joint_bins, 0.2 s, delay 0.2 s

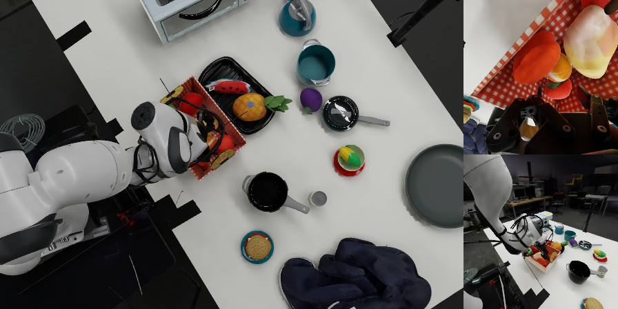R joints -22 10 11 -145 -83 166 107, 493 -73 74, 33 -29 -90, 64 77 -1, 63. Camera 440 -251 1375, 6 9 -99, 84 -55 0

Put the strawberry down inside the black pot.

128 131 128 130 125 128 131 181
